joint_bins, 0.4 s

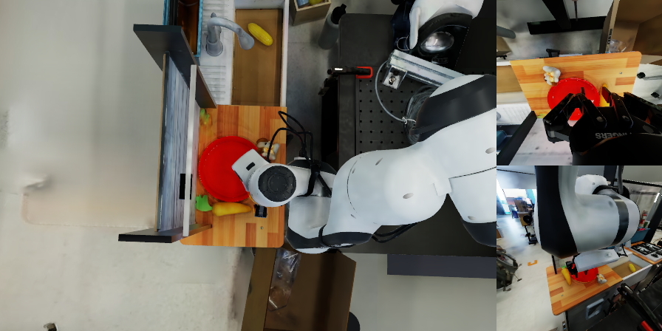R joints 33 48 -9 -120 29 171 -1, 522 181 83, 8 0 -100, 0 100 0, 45. Camera 547 225 1275, 1 -9 -100, -100 -7 0

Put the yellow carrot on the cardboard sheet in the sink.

137 133 127 138 124 123 132 129
